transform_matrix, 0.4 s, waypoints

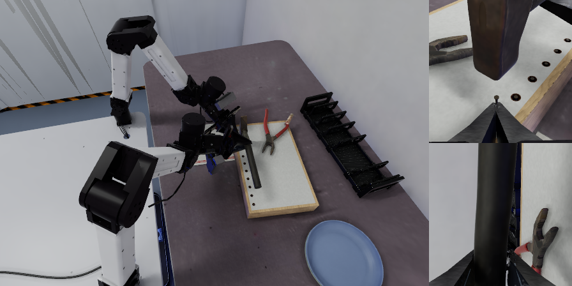R 399 -7 134, 98 -10 -20, -19 9 -98, 21. L 395 69 70, 48 -80 -37, -86 -52 1, 0. Camera 209 -374 719, 13 55 -82, 97 -23 0
right matrix: -0.113 -0.187 0.976 0.399 -0.991 0.090 -0.098 -0.007 -0.069 -0.978 -0.195 0.134; gripper: 0.021
left matrix: 0.201 -0.855 0.478 0.395 -0.315 -0.518 -0.795 0.069 0.928 0.009 -0.373 0.070; gripper: 0.000

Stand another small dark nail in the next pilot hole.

right matrix: -0.113 -0.187 0.976 0.399 -0.991 0.089 -0.097 -0.007 -0.069 -0.978 -0.196 0.132; gripper: 0.000
left matrix: 0.199 -0.856 0.477 0.395 -0.314 -0.517 -0.796 0.069 0.928 0.008 -0.372 0.065
